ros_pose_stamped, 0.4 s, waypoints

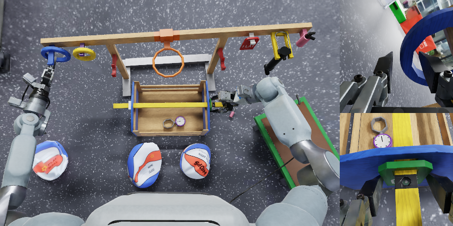R 450 -199 145, -1 64 -77, 100 1 0, 56. L 601 487 325, 98 -17 -12, 2 -51 86, 33. Camera 155 -8 1213, 24 1 -97, 0 -100 -1
right_pose: {position: {x: 0.4496, y: -0.1988, z: 0.1451}, orientation: {x: -0.661, y: -0.668, z: -0.240, w: 0.244}}
right_gripper: {position: 0.0558}
left_pose: {position: {x: 0.6014, y: 0.4867, z: 0.3250}, orientation: {x: 0.677, y: 0.319, z: 0.544, w: 0.379}}
left_gripper: {position: 0.0331}

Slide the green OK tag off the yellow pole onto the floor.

right_pose: {position: {x: 0.4494, y: -0.1985, z: 0.1451}, orientation: {x: -0.661, y: -0.668, z: -0.240, w: 0.244}}
right_gripper: {position: 0.0439}
left_pose: {position: {x: 0.5713, y: 0.4916, z: 0.3282}, orientation: {x: 0.678, y: 0.322, z: 0.545, w: 0.373}}
left_gripper: {position: 0.0341}
